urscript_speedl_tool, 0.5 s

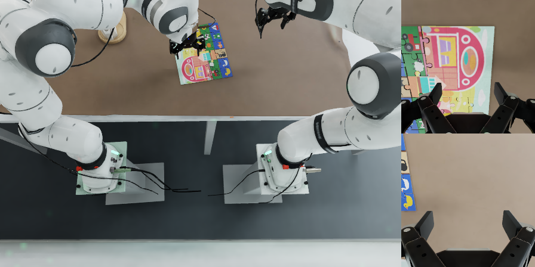R 291 734 702, 1 100 1, 98 -1 20, 87. L -46 851 662, -1 100 -2, -98 -1 -19, 87. Camera 913, 1 94 33, 100 -1 0

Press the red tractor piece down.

speedl(in_tool([0.000, 0.000, 0.000, 0.00, 0.00, 0.00]), a=5) # right
rq_move(1) # right
speedl(in_tool([-0.019, 0.038, -0.008, 0.00, 0.00, 0.00]), a=5) # left
rq_move(1) # left
